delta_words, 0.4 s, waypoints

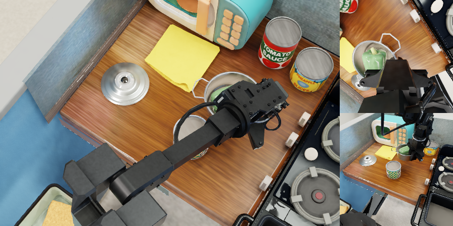R 118 756 318, -9 98 16, 29 18 -94, 7. Camera 840, 0 91 41, 100 0 0

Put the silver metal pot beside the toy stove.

R right 15 down 57 away 2 tipaway 1 cw 3 close 7
